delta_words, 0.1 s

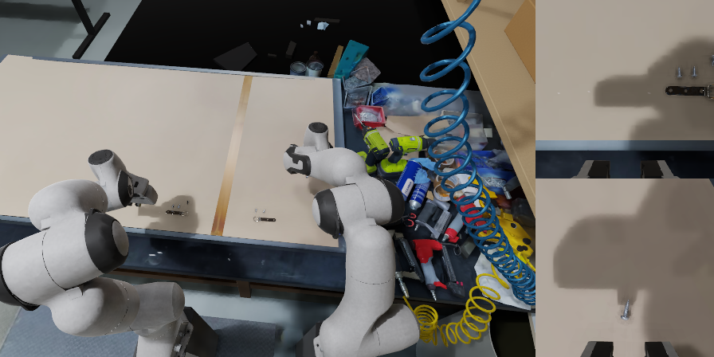R 198 1095 759, 0 100 0, 83 0 -56, 19. L -475 1001 544, 0 100 0, 100 0 -10, 19. Camera 1154, 2 83 55, 100 -2 0

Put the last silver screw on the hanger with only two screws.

R left 1 down 1 away 2 cw 1 open 9 L right 0 open 1
